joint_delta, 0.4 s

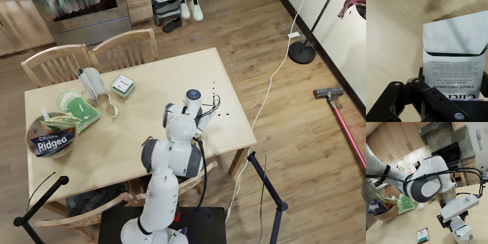R joints -17 38 2 -104 -1 142 -71, 630 -158 87, 0 2 -100, -82 57 1, 69. Camera -100 -114 1575, 45 0 -89, -1 -100 -1

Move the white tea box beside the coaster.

R482389546317450563335460
